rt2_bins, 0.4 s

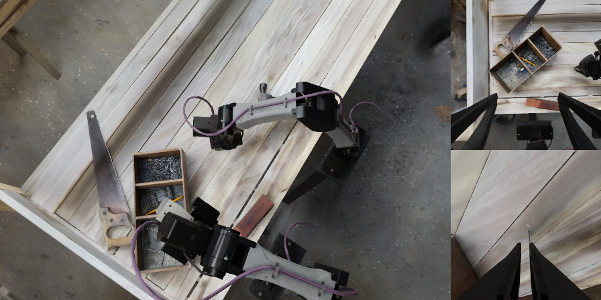R 352 -22 38, 4 2 -100, -74 -67 -4, 12. L 277 270 314, 48 -1 -88, -1 -100 0, 90. Camera 162 256 1169, 15 -22 -96, -84 -55 0

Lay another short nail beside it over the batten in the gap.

0 127 127 123 126 130 130 220 128 128 128 128 128 128 0
